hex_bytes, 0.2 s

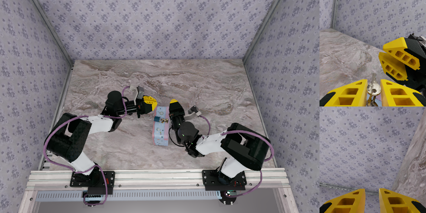R 66 750 458, -20 -7 98, 15 98 10, 15. L -24 754 459, 97 4 23, 23 -34 -91, 14. Camera 958, 0 86 50, 100 0 0

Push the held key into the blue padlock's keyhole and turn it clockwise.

7D98147ED83875273ECAA73D85D74B7D47AB8E1E24
